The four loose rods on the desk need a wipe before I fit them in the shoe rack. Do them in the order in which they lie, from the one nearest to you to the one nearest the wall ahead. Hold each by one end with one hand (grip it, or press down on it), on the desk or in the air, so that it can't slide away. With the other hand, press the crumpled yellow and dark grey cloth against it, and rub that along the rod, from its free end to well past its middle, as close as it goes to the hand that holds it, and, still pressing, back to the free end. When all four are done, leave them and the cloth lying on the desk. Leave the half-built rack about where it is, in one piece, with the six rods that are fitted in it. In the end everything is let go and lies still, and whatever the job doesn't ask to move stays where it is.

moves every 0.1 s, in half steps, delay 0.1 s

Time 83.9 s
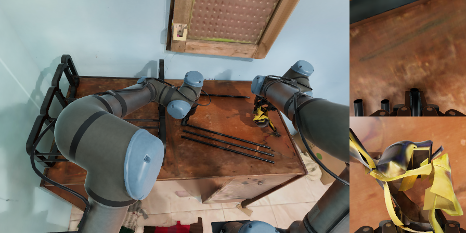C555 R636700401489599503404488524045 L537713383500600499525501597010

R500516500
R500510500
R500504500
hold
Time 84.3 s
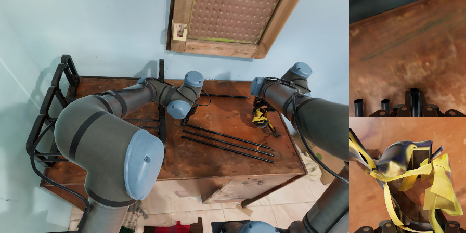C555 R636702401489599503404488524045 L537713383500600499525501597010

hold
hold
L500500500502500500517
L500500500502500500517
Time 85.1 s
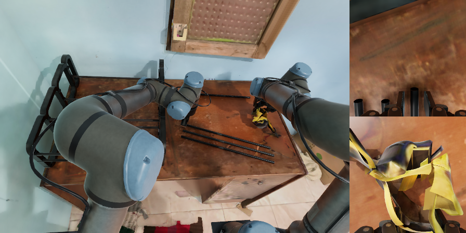C555 R636702401489599503404488524045 L537713383500600500525500597027

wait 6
L500498500
L500482500
L500464500
L499448516500498500500
L498444530502496500500
L494456574504490502500
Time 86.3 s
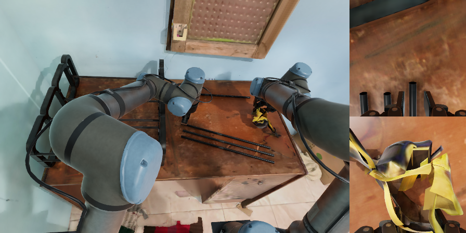C555 R636702401489599503404488524045 L537706384500600500525500597027

L490470607506484502500
L488490643508480500500
L486500651508478500500
L486506657508478500506
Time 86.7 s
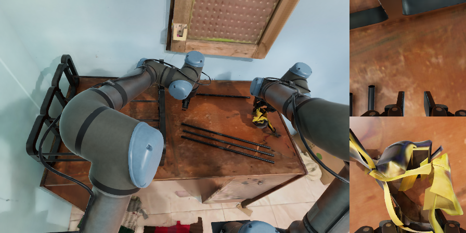C555 R636702401489599503404488524045 L536700404500600505515495599027

L486506653508476500506
L487506625506482500507
L489506599504486500500
L493506552502492500500
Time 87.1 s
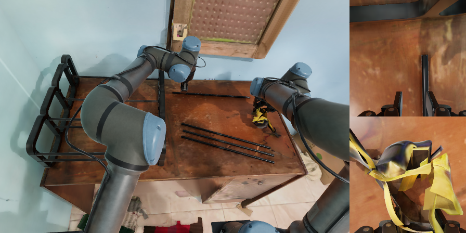C555 R636702401489599503404488524045 L534700430499600510502490599034

L493508526
L496506504
L496504504
L496504502
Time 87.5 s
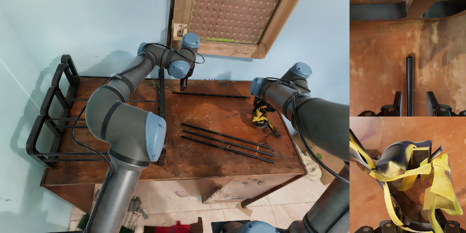C555 R636702401489599503404488524045 L534701436499599511500489599034

L496506500
L496506500
L498504500
hold
hold
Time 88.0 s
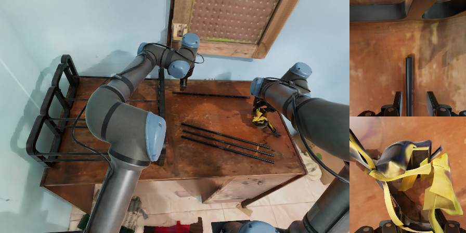C555 R636702401489599503404488524045 L534701436499599511499489599034

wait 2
L500502500
L498504500
L498516500
L496528500
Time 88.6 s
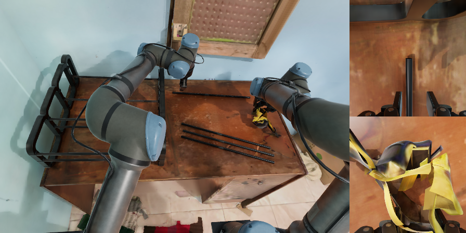C555 R636702401489599503404488524045 L533702436499599511499489599034

L498540500
L498546500
L500544498
L500540498
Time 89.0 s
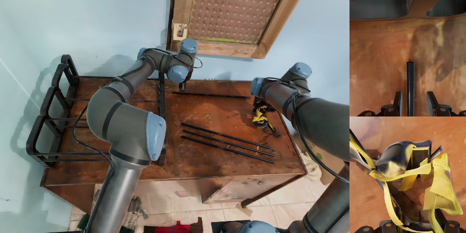C555 R636702401489599503404488524045 L533708436499599511499489599034

L500526498
L500516500
L500506500500500500466
L500504500500500500466
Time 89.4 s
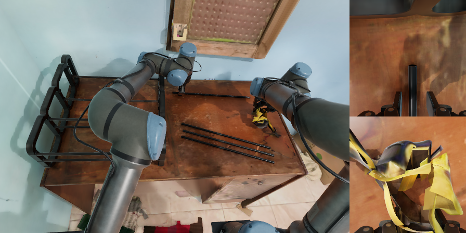C555 R636702401489599503404488524045 L533713436499599511499489599034

L500500500500500500467
L500500498500500500481
L500500498500500500491
L500500498500500500491
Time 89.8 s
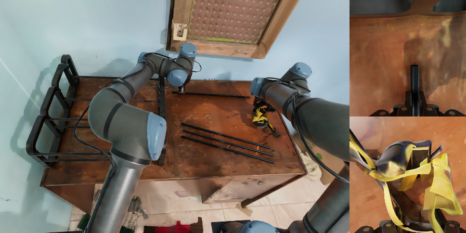C555 R636702401489599503404488524045 L533713436499599511499489599010

L500500498500500500491
hold
hold
hold
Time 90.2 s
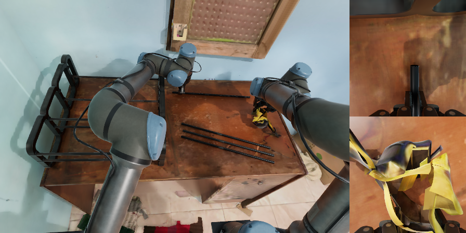C555 R636702401489599503404488524045 L533713436499599511499489599010

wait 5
R500500496 L500498500
R500500492 L502494500
R499500486 L504492496498502500491
R499498484 L506488496498504500491
R499498488 L513492485494508500491
R500498494 L521494479492512500491
